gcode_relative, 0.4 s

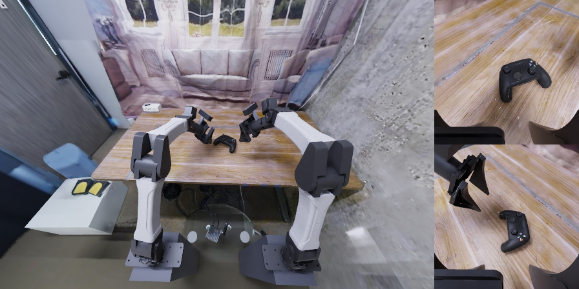R 487 -119 157, 42 62 -67, 80 -60 -5, 74. L 536 96 88, 45 -60 -67, -78 -62 3, 74. Camera -30 25 638, 69 1 -72, 2 -100 1

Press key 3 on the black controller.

T1 G91 G1 X-0.1 Y0.3 Z-0.2 A0.0 B0.0 C0.0 S73.3
T2 G91 G1 X-0.7 Y1.6 Z-3.2 A0.4 B0.4 C0.3 S73.2
